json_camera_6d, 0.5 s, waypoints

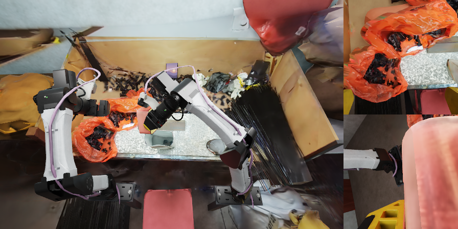R -94 47 703, -66 59 46, 32 -34 89, 2. L -319 -23 745, 4 8 100, 100 3 -4, 94. Camera 936, -1 -52 -85
{"right": {"position": [-0.094, 0.047, 0.703], "rotation": [-0.681, -0.732, -0.037, 0.315, -0.338, 0.887], "gripper": 0.002}, "left": {"position": [-0.319, -0.023, 0.745], "rotation": [0.034, -0.996, 0.077, 0.999, 0.031, -0.043], "gripper": 0.094}}

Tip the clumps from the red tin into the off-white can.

{"right": {"position": [-0.117, 0.058, 0.689], "rotation": [-0.661, -0.750, -0.007, 0.256, -0.234, 0.938], "gripper": 0.000}, "left": {"position": [-0.319, -0.023, 0.745], "rotation": [0.034, -0.997, 0.076, 0.999, 0.031, -0.043], "gripper": 0.094}}
